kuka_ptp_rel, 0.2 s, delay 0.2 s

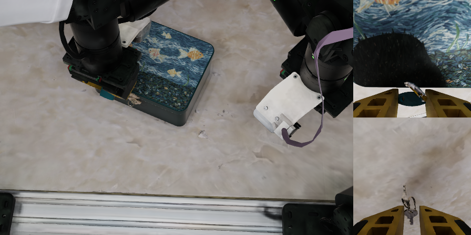R joints 30 70 49 -66 11 -105, 184 -240 103, 14 -15 -98, 71 70 -1, 12. L joints -51 101 74 -65 2 -28, 191 65 83, -6 1 -100, -37 -93 1, 23. Camera -104 -49 709, 37 1 -93, 4 -100 0

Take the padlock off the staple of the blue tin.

R: GRIP(0.0)
L: PTP_REL {A1 0.32, A2 0.57, A3 -0.14, A4 0.61, A5 0.22, A6 0.34}
L: GRIP(0.0)
